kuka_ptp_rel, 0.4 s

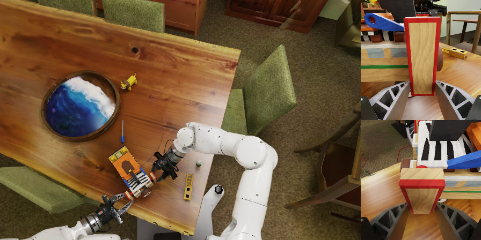R joints 11 -70 -45 -86 62 -16 49, 298 78 93, -42 57 -70, 81 59 0, 31. L joints -95 -4 176 -109 -33 -56 5, 212 199 72, 56 -78 -28, -81 -59 0, 31. Camera 55 -39 1285, 41 -1 -91, -4 -100 -1

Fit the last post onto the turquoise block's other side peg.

R: PTP_REL {A1 0.07, A2 -0.02, A3 0.06, A4 -0.26, A5 0.02, A6 0.18, A7 -0.18}
R: GRIP(18.0)
L: PTP_REL {A1 -0.15, A2 -0.32, A3 -0.16, A4 -0.55, A5 -0.19, A6 0.32, A7 -0.15}
L: GRIP(18.0)
